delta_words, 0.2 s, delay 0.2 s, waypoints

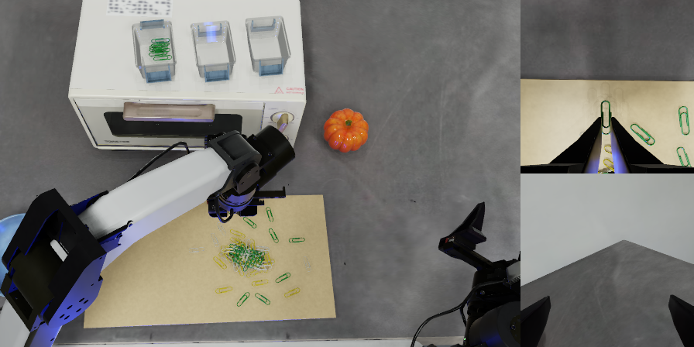R 398 660 228, 37 7 92, 88 30 -38, 88. L 10 823 304, -3 99 13, 100 2 6, 6. Camera 857, 7 91 41, 100 -7 0

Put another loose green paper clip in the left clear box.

R left 1 cw 1 L left 1 up 14 near 3 tipaway 0 close 6
